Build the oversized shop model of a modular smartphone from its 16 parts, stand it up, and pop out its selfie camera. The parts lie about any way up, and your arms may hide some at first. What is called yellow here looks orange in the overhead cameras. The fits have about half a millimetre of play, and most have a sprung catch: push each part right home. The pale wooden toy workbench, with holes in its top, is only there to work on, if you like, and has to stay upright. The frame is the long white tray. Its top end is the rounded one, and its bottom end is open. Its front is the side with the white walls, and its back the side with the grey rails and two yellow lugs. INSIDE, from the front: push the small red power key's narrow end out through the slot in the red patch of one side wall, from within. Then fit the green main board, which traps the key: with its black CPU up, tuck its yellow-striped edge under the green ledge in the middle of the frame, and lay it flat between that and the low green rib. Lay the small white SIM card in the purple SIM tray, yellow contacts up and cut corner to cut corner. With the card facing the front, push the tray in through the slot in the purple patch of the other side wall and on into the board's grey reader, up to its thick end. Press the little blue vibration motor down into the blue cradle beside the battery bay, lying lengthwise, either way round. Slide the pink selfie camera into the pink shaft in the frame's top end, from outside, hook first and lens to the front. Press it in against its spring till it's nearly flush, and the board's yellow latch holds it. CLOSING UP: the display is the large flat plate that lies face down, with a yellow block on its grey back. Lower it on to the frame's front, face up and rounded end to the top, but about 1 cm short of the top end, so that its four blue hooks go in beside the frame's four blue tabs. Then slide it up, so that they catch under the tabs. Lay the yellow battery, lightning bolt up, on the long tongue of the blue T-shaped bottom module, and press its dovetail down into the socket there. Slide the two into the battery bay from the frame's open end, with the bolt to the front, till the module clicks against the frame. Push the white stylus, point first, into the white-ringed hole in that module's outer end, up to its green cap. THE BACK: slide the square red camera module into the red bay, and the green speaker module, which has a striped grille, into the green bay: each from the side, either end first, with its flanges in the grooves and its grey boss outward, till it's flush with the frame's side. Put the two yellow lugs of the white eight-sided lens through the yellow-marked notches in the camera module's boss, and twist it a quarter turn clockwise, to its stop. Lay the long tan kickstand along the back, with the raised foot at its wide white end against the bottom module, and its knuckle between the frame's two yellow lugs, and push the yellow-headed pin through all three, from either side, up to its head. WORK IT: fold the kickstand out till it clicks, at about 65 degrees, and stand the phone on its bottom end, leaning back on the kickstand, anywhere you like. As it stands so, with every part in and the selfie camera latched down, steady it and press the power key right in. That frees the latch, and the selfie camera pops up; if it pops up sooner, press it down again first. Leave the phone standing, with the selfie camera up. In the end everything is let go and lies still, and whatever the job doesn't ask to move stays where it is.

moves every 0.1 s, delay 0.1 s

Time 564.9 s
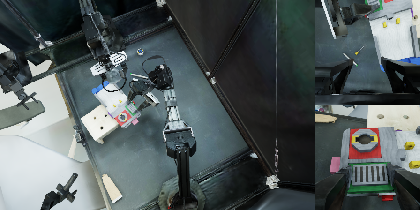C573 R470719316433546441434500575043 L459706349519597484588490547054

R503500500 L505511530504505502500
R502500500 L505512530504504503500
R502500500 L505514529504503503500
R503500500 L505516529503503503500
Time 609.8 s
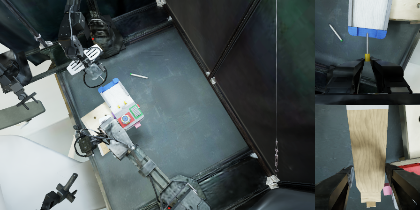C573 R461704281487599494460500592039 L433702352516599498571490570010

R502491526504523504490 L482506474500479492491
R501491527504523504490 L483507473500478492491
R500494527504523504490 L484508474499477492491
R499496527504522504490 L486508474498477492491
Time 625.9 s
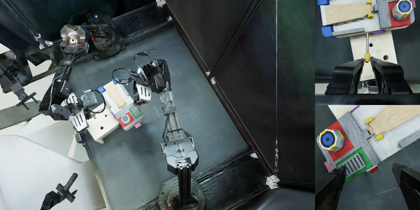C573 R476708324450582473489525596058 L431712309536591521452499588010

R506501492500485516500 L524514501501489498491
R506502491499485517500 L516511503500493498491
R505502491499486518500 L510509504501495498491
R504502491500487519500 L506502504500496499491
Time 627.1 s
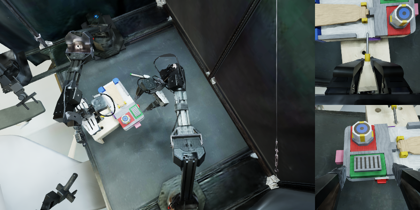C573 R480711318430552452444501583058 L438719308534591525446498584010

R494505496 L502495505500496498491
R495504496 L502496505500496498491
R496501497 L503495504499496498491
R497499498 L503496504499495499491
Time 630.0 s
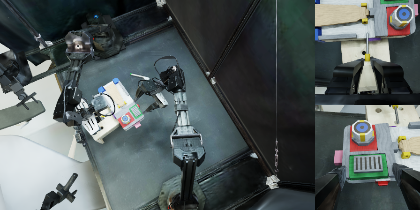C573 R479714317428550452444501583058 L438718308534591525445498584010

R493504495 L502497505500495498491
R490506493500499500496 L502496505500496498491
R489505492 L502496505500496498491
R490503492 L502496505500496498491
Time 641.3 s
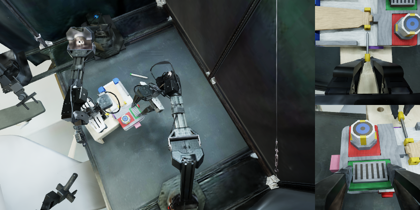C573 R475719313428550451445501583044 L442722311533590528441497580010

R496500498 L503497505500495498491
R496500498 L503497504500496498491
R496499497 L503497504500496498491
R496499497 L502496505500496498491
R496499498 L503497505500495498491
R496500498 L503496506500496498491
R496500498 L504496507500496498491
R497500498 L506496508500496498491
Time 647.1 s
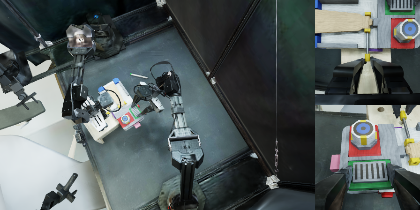C573 R475719313428550451444501583043 L443721312533590527441498580010

R496499498 L503501506501496498491
R496501498 L503500507501495498491
R497500498 L504500507501495498491
R496500498 L504499507501495498491
R496500498 L504500507501495498491
R496500498 L504500507501495498491
R497500499 L504499507501495498491
R496500498 L504498507500495498491
R496500498 L504498506500495498491
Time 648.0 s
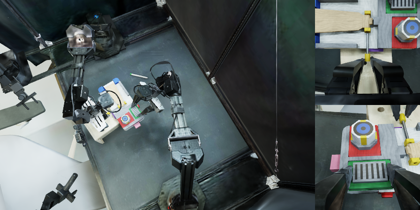C573 R475719313428550451444501583043 L443722312533590527441497581010

R496500498 L504498507501495498491
R497499498 L504498507501495498491
R496500498 L504498507501495498491
R497499498 L504498507501495498491
R496500498 L504498507501495498491
R497500498 L504498507501495498491
R496499498 L504498506501495498491
R496500498 L504498507501495498491
R496500498 L504498506500495498491
R497499499 L504498507501495498491
R497500498 L504498507501495498491
R497500498 L504498506501495498491
R497500498 L504498506501495498491
R497500498 L503498506501495498491
R497500498 L503497506500495498491
R496500498 L503496505500495498491
R497500498 L503497505501495498491
R496500498 L502497505501496498491
R497499499 L503497505500496498491
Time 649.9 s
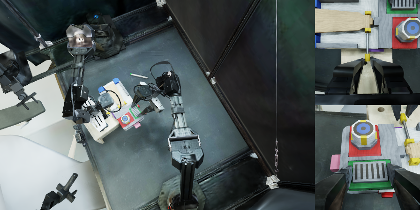C573 R475719313428550451444501583044 L443722312533590528441497580010

R497500498 L503498504500495498491
R496500498 L503499504500496498491
R497500498 L503498504500496498491
R497500498 L503499505501496498491
R497500498 L503499505501495498491
R497500498 L502499504500496498491
R497500498 L503499504500496498491
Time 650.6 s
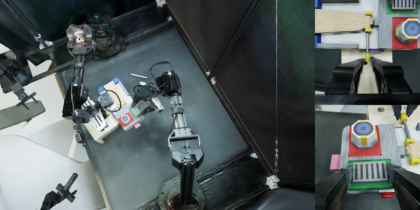C573 R475719313428550451444501583044 L443721312533590528440497580010

R497500499 L503500504500496498491
R497500499 L503499505500496498491
R497500498 L503499505501495498491
R497500498 L502499506501495498491
R497500499 L503499505501496498491
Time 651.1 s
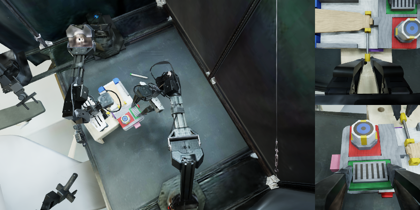C573 R475719313428550451444501583044 L443721312533590527440497580010

R497500499 L502499505501496498491
R497500499 L503499505500496498491
R497500499 L503500504500495498491
R497500498 L502500505501495498491
R497501498 L503499505501496498491
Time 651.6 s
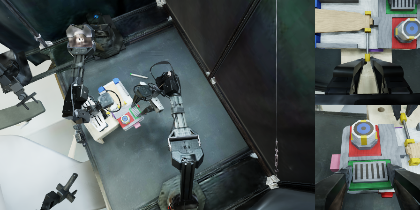C573 R475719313429550451444501583044 L443721312533590527441497580010

R497500498 L502499505501496498491
R497500499 L503499504500496498491
R497500499 L503499504500496498491
R497500499 L503499505501495498491
R497500499 L504498505501495498491
R498500499 L504499505501496498491
R497500499 L505500505500496498491
R497501499 L506501506501496498491
R497500499 L506500507501496498491
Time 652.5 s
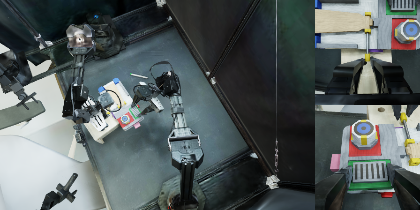C573 R475719313429550451444501583044 L443721312533590527440497580010

R497499499 L507499508501496498491
R497500499 L508500508501495498491
R498500499 L508499508501496498491
R498501499 L508499508501495498491
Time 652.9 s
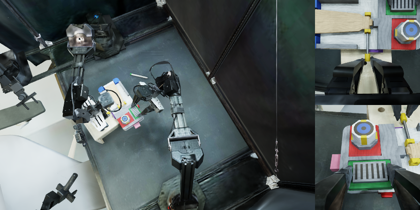C573 R475719313429550451444501583044 L443721312533591527441498580010

R497500499 L508499508501495498491
R497500499 L507500508501495498491
R497500499 L508499508501495498491
R498501499 L508499508501495498491
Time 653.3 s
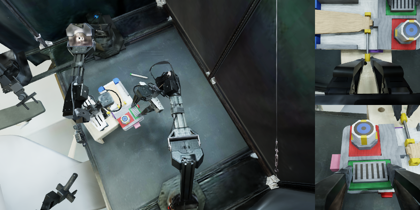C573 R475719313429550451444501583044 L444721312533591527441498581010

R498500499 L508499508501495498491
R498500499 L508500508502495498491
R498500499 L508499507501495498491
R498500499 L508500508502495498491
R498500499 L508500508502495498491
R498500499 L508499507501495498491
R498500499 L508499507501494498491
R498500499 L508499507501495498491
R497500499 L508500507501495498491
R498500499 L508500507501495498491
R498500499 L507499507501495498491
R498500499 L508500507501494498491
R498500499 L508499507501495498491
R498500499 L507500507501495498491
R497500499 L508499507501495498491
R498500499 L508499506501495498491
R498500499 L509499507501495498491
R498500499 L510499507501495498491
R498500499 L510500507501494498491
R498500499 L511499507501494498491
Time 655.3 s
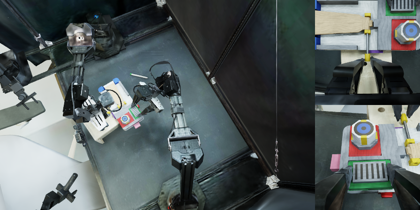C573 R475719313429550451444501583044 L444721312533591526441498581010

R498499499 L511499508501495498491
R498500499 L511499508501495498491
R498500499 L511499508501494498491
R498500499 L510499508501494498491
R498500499 L511500508501494498491
L510499508501494498491
R498500499 L510500508501494498491
L511500508501494498491
R498499499 L510500508501494498491
R498500499 L510500507501494498491
L510499508501494498491
R498500499 L510499508501494498491
L511500507501494498491
L510499508501494498491
R498500499 L510499508501494498491
L510500508501494498491
L510500508501494498491
L510499508501494498491
L511499507501494498491
L511499508501494498491
L510499508501494498491
L511497508501494498491
L510497508501495498491
L509498507501495498491
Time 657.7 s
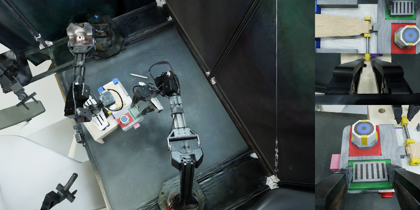C573 R474719313429550450443501582044 L445721313533591527441497580010

R504500503 L509497507501495497491
R504499502 L509497507501495497491
R504499502 L508497507501495498491
R504500502 L508497507501495498491
R505500502 L508497507501495497491
R504500502 L509497507501495497491
R505500503 L509497507501495497491
R505500503 L508498507501495497491
R504500502 L508498507501495497491
R504500503 L509497506500495497491
R505500502 L508497507500495497491
R504500503 L508498506501495497491
R505500502 L507497506500495498491
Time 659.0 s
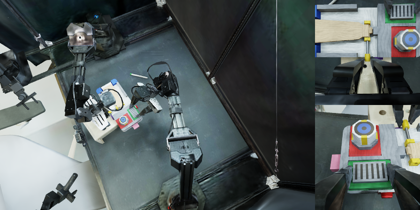C573 R473719312429550449442501582044 L445721313533590527441497581010

R504500502 L507497506500495498491
R505500503 L508497506500495498491
R505500503 L507497506500495498491
R505500502 L508497507501495498491
R504501502 L507497506500495498491
R505500503 L507498506500495498491
R504500503 L509497507500495497491
R505500502 L509497507500495497491
R504501502 L511497509500495498491
R505500502 L513498510500495498491
R504500502 L515498512501495498491
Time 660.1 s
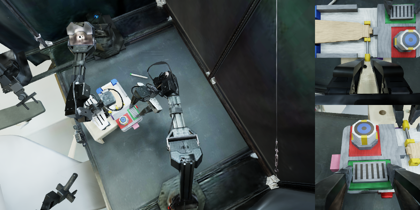C573 R473719312429550449442501582043 L445721313533591527441497581010

R504500503 L516498512501495498491
R505500502 L517499513501494498491
R505500502 L514498511501495497491
R505500503 L513498510501495498491
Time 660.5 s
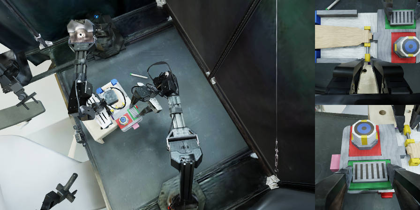C573 R473719312429550449442501582043 L448721315533590527441497581010

R505500503 L513499510501495498491
R505500502 L512498510500495498491
R505500502 L511498509500495498491
R505500502 L509498508501495498491
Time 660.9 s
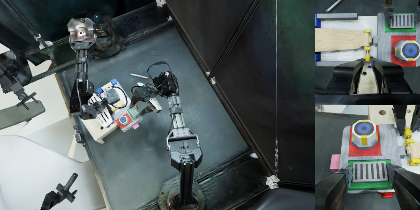C573 R473719312429550449442501582043 L449721316533590527441497581010

R504499502 L509498508501495498491
R504500503 L509498507500495498491
R504500503 L508498507501495498491
R505500502 L508499507501495498491
R504500502 L508498507500495498491
R504500503 L508498506500495498491
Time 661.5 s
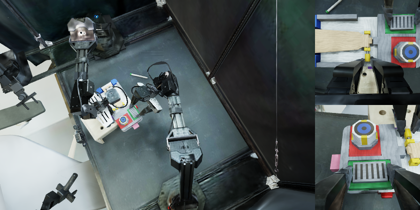C573 R473719312429550449442501582043 L449721316533590527441497580010

R505500503 L508498507500495498491
R505500502 L508499507501495498491
R505500503 L506498507501495498491
R504500503 L507499507501495498491
R504499502 L508499506500495498491
R504500503 L507499506501495498491
R504500503 L507498506500495498491
R504500502 L507498506500496498491
R504500502 L507498506500495498491
R505500502 L507498507501495498491
R505500503 L508498507501495498491
R504500503 L508498507500495497491
R505500502 L509498507500495498491
R505500503 L511498509500495498491
R504500502 L512498510501495498491
R505500502 L513498510501495498491
R505499503 L512499510501495498491
R505501502 L512498510500495497491
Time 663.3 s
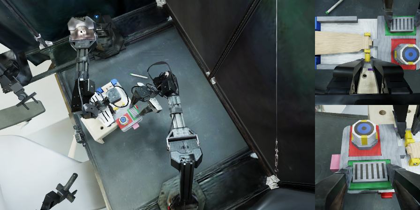C573 R473719312429550449442501582043 L450721317533590527441497580010

R504500503 L511498509500495497491
R504500503 L511498509501495497491
R504500502 L511499509501495497491
R505500503 L511498508501495497491
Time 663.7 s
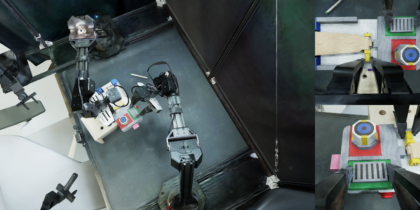C573 R473719312429550449442501582043 L450721317533591527441498581010

R504500503 L512498509501494497491
R504500503 L511498509501494497491
R505500503 L510498509501495498491
R504500503 L511499509502494497491
R504500503 L511499509502494497491
R505500502 L511498508501495497491
R505500502 L511498508501495497491
R505500503 L511498509501494497491
R504499503 L511499508501494497491
R505500502 L511499508501494497491
R504500503 L511499508501494497491
R504500503 L511498509501494497491
R505500502 L511499509501495498491
R505500502 L510498508502495498491
R504500503 L511499508502495498491
R505500502 L510499508502495498491
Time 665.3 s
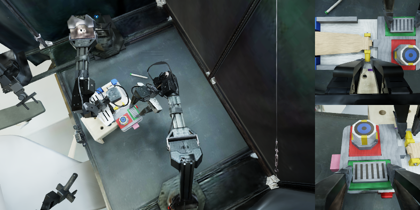C573 R473719312429550450442501582043 L450721317533591526441498581010

R505500502 L510499508502495498491
R505500502 L510499507501495498491
R504500501 L511498508501495498491
R503500501 L512498508501495498491
R502500501 L513499509501495498491
R501500499 L513498510501495498491
L515498509501495498491
R500500499 L514498510502495498491
L514498510502495498491
L514498510502495498491
L514498510502495498491
L514498510502495498491
L514498510501495498491
L515498510502495497491
L514498510502495498491
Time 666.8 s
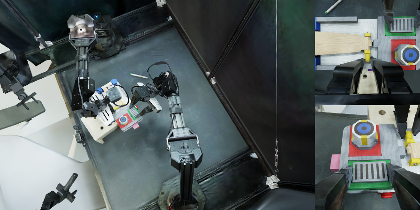C573 R473719312429550450442501582043 L450721317533591526441498581010

L514499509502495498491
L514498510502494498491
L514498509502495498491
L514498509502495498491
L514498510502494498491
L515498509501494497491
L514498509502495497491
L515498510502494497491
L514498509502494498491
L514498509502495498491
L515498509502494497491
L515498509502494497491
L515497509502494497491
L514496509502494498491
R500500498 L515495509501494497491
L515495509501494497491
R501501498 L515496508501495497491
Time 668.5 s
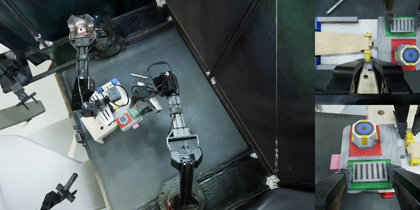C573 R473719313429550450443501582043 L450721318532591527441497581010

R500500497 L515496508501495497491
R501500498 L515495508501494497491
L515495508501494497491
R501500498 L514495508501495497491
L515495508501494497491
R501500498 L515496508501494497491
R500500498 L515495508501494497491
R501500498 L515495508501494497491
R501500498 L515495508501495497491
R501499498 L515496508501495497491
L515495508501494497491
R501500498 L515495507501494497491
R501500498 L515495508501494497491
R501500498 L515496507501494497491
L515496508501494497491
L515496508501494497491
R500500498 L515496508501494497491
R500499498 L515495508500495497491
R501500498 L514497507501495497491
R501500498 L515495508501495497491
R501499498 L513496507501495497491
R501500498 L511496506501495497491
L509497505501495497491
R501500498 L506497503500495497491
L506497502500495497514
R501499498 L504497502500496498506
R501500498 L503497502501496498500
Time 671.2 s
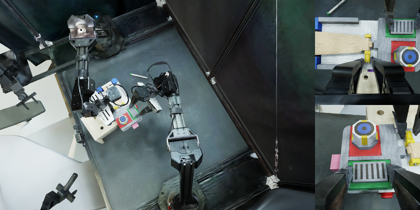C573 R473719313429550451443501582043 L451720318533590528439497580015

L498499499
L492493497
L491488496
L484482503500503500500
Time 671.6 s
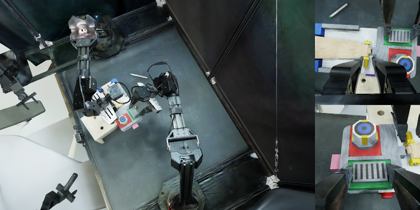C573 R473719312429549451443501582043 L453717319533590529437498577016

L477480511500506500500
L470483521499509501500
L465487529499511501500
L465492533500512501500
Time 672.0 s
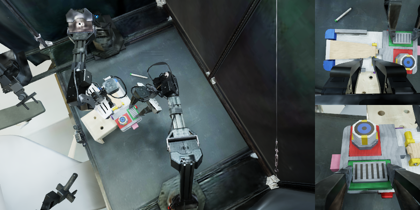C573 R473719312429550450443501582043 L449711324535589528441498580016

R502500501 L472497522500509501500
L478498524500510501516
L481499532500512500516
L482498529500512500510
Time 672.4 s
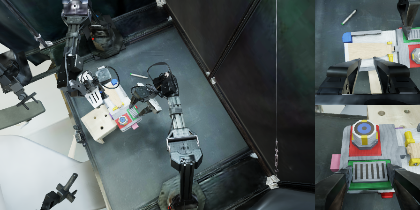C573 R473719312429550450443501582043 L443709333538590523450499586027

L488500531499514500500
L493502535499516500500
L496502533499514500500
L497506533499514499500
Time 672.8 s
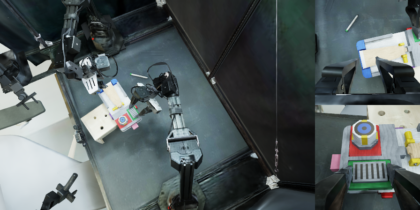C573 R473719312429550450443501582043 L443706345541590515464501593032

L498511535500516499500
L498511533500516499500
L501517532500516499500
L502524532501517499500
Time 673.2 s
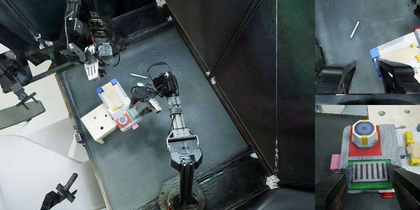C573 R473719312429550450443501582043 L445707357544590506480504598032

L502525528501515499500
L504529525502513499500
L507534525502513499500
L508537524502513499500
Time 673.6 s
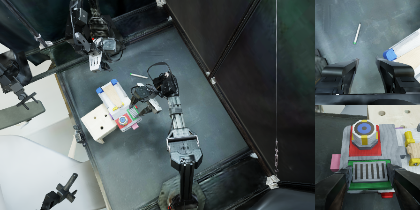C573 R473719312429550450443501582043 L448714367546589497498505600032

L508540522503512499500
L508542519503511500500
L508544519504510500500
L504531513503506501500
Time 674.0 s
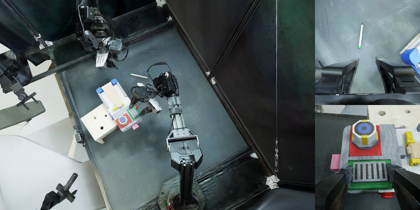C573 R473719312429550450443501582043 L452725375547588490512505599032

L503532511504506501500
L504535512504506501500
L505537512504505502500
L502528510504503502500
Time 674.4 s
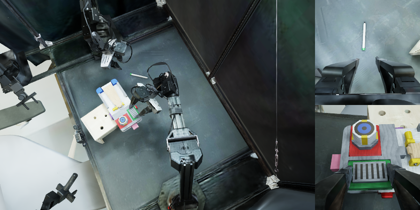C573 R473719312429550450443501582043 L455734378546588488518504598032

L501525507504503502500
L501525505504503502500
L501525504504502502500
L500523505504501502500
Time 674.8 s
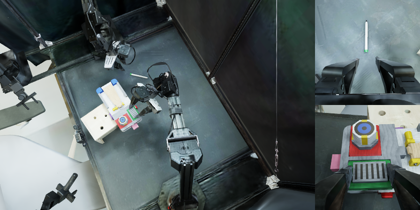C573 R473719312429550450443501582043 L458740380545588487521503598032

L498520504503501502500
L498518504503501502500
L497515504503501502500
L497515504503500502500
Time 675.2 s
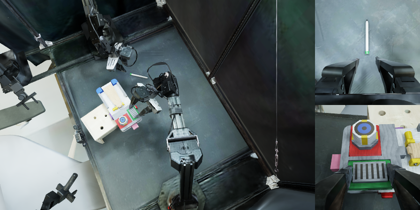C573 R473719312429550450443501582043 L459744380545588487522503598032

L497516503503501501500
L497517503503500502500
L497515503503500502500
L496512504503500502500
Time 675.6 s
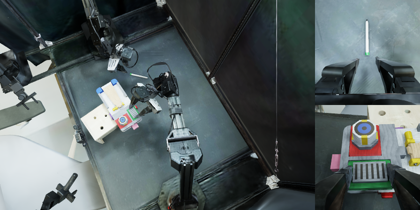C573 R473719312429550450443501582043 L460746380545588487522503597032

L494511504503500502500
L494510504503500502500
L494510504503500502500
L494510504503500502500
L494510504503500502500
L494510504503500502500
L494510504503500502500
L494510504503500502500
L494509503502500502500
L494509504503500502500
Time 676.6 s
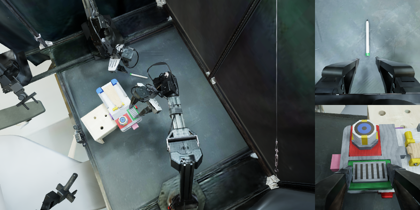C573 R473719312429550450443501582043 L461746380545588488522502598032

L495507503
L495506502
L495506502
L495506501
L495506502
L495506502
L495505501
L495505501
L495506501
L495506502
L495505501
L495505502
L495505501
L495505501
L495505501
L495505501
L495505501
L497510501
L498515500
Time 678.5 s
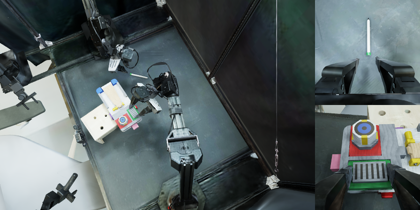C573 R473719312429550450443501582043 L461747380545589489522501598032

L499520500
L500521501
L500520502
L499515502
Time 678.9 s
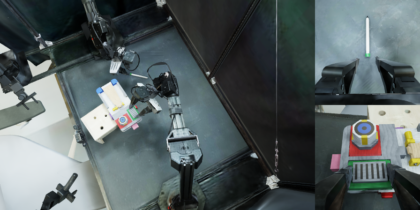C573 R473719312429550450443501582043 L461752380545589489522501598032

L499513503
L499513503
L499513503
L498512503
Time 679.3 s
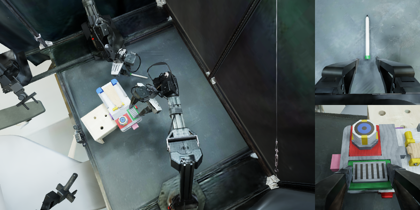C573 R473719312429550450443501582043 L463755379545589489522501598032

L499511502
L499512503
L498510504
L497508504
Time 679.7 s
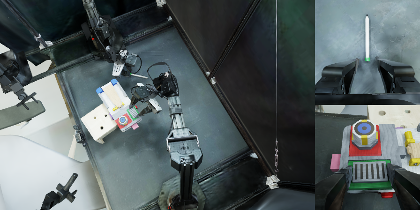C573 R473719312429550450443501582043 L464757379545589489522501597032

L496507504
L496506503
L495505504
L495505504
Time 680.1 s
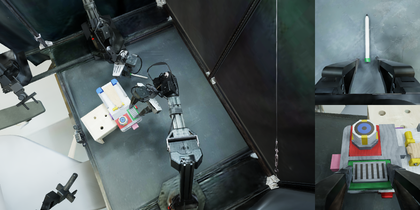C573 R473719312429550450443501582043 L464758379545589489522501597032

L495505504
L495506504
L495505504
L496505503
L495506504
L495505504
L495505504
L495505503
L495505504
L496505503
L495505504
L495506504
L496506504
L495507505
L495507505
L496506505501500501468
L496505504501500501468
L496505504501499502482
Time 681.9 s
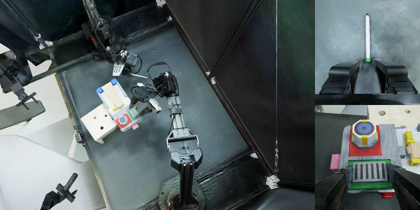C573 R473719312429550450443501582043 L464758379545589488523501597015

L495505504501499502490
L496505504501499502490
L495506505502499501490
L495506504
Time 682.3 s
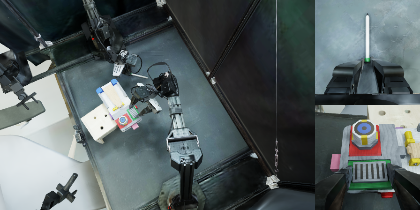C573 R473719312429550450443501582043 L464758379545589488522502598011

L495505504
L495505503
L495505504
L495505503
L495505503
L494505503
L495505503
L495505503
L495505503
L495505503
L495505503
L494505503
L495505503
L495505503
L495505503
L495505503
L495505502
L495505503
L495505502
L495504503
L495498503
L496492503
